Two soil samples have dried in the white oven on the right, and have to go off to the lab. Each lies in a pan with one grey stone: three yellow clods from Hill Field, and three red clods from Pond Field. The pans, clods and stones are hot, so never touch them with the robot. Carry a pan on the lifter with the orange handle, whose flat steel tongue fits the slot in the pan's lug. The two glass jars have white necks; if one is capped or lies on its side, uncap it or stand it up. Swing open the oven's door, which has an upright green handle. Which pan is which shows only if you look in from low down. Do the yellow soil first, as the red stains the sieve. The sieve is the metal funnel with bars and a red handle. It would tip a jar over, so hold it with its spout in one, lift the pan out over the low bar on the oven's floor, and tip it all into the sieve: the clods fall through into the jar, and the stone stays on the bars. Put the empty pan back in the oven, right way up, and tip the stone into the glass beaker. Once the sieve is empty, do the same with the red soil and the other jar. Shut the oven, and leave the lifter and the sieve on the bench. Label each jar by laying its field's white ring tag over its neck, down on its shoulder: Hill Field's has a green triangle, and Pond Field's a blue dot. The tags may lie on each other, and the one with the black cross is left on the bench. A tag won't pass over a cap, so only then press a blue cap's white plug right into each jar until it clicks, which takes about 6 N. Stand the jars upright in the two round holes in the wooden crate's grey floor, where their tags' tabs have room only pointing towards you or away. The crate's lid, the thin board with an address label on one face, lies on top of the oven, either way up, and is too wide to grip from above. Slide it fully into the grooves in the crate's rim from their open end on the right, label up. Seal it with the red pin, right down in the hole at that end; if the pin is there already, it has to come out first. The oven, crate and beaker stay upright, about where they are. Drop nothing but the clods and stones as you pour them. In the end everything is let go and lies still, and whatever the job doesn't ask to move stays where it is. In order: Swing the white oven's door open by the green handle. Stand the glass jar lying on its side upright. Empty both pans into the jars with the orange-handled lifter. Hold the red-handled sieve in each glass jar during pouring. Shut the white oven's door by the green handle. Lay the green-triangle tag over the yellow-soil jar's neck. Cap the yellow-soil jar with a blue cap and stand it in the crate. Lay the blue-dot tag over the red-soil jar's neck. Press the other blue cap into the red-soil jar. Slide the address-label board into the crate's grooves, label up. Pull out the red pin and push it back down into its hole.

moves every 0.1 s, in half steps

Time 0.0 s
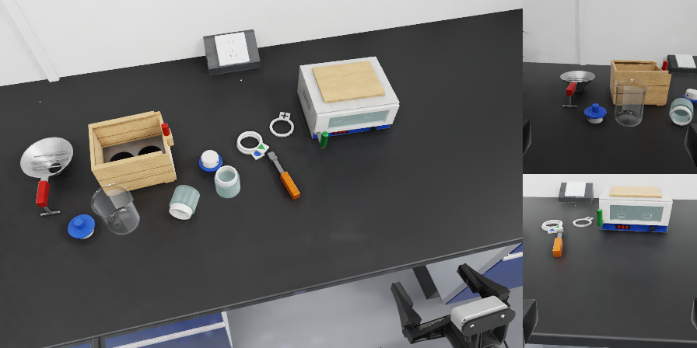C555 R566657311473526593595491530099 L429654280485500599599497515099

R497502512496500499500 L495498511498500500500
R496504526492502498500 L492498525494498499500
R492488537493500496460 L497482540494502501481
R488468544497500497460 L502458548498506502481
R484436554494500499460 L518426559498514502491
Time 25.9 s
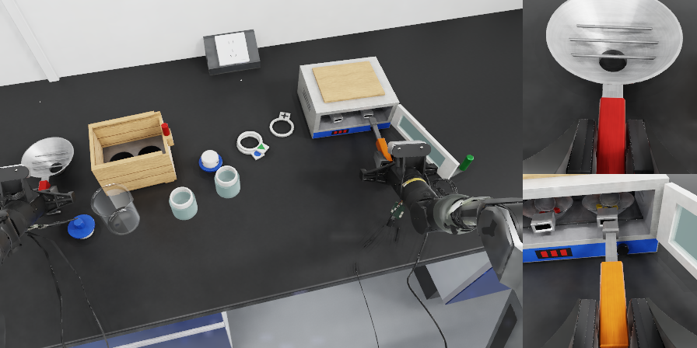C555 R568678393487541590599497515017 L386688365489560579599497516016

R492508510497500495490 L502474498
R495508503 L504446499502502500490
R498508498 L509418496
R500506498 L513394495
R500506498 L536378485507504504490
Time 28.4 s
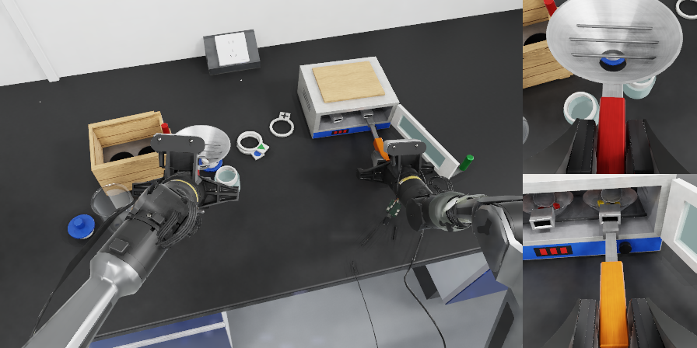C555 R568680394488543590599496516017 L474652345501573569600503495016

L572566555509504516490
L559544548512506513490
L548528543514506509490
L531506537517508508490
L519492535517508506490
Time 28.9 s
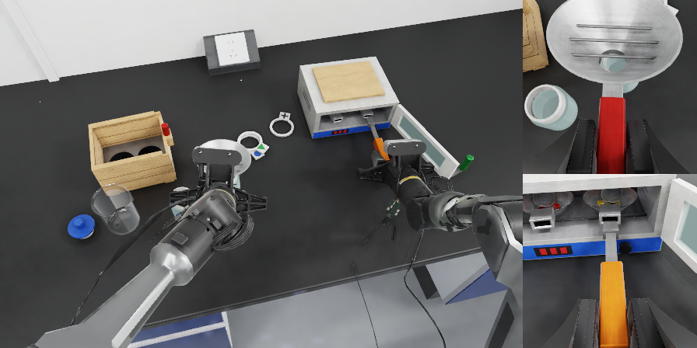C555 R568680394488543590599496516017 L482663348496574567600508497016

L511484533515510505490
L512482531515510505490
L512482531515510505490
L510484531515510505490
L511486525514510503490
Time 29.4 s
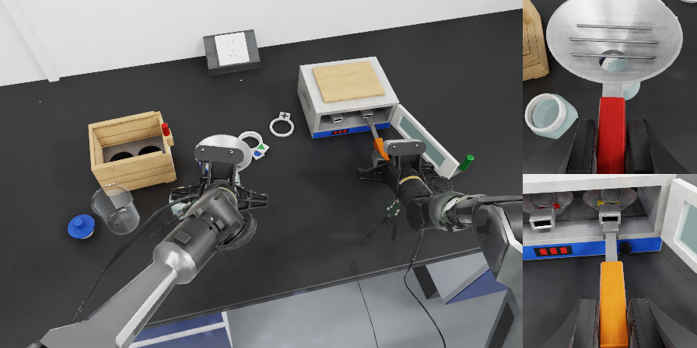C555 R568680394488543590599496516017 L482663349495572569599510496016

L508486518510508502490
L504490511506504501490
L501494506
hold
hold
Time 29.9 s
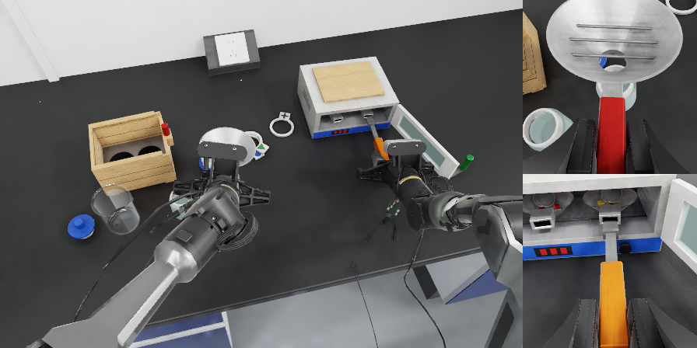C555 R568679394488543590599496516017 L483661352497569572599511493016

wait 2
R498500502
R497500505
R498500508500502498490
R498502510
R498504510
R500508510
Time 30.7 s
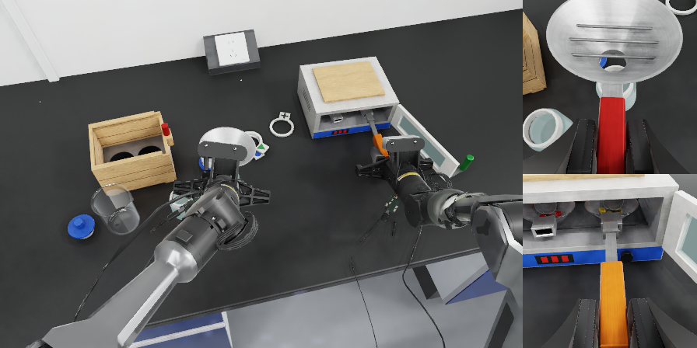C555 R567678396488542590599494516017 L483661352497569572599511493016

R499510512
R497514512
R497514512
R499514512
R499512514
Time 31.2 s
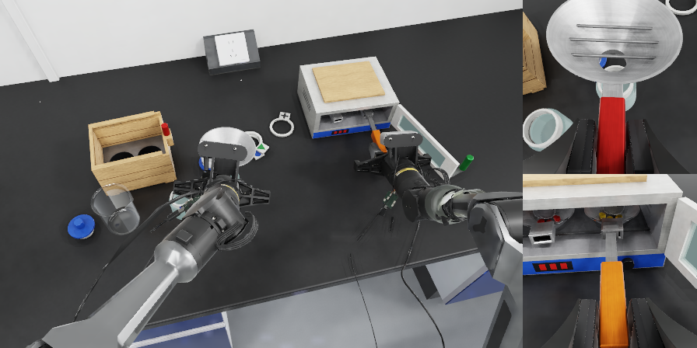C555 R567678398488541590599494516017 L483661352497569572599511493016

R499512514
R500512510
R501512506
R500506502500502500490
R500500500502502500490
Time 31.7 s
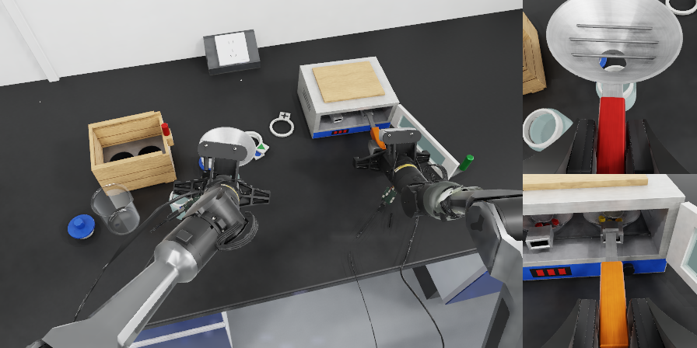C555 R566678400489541590599494515017 L483661352497569572599511493016

R500496498504502501490
R500490498506502501490
R501488496508502502490
R501490494508500502490
R501492494506500501490
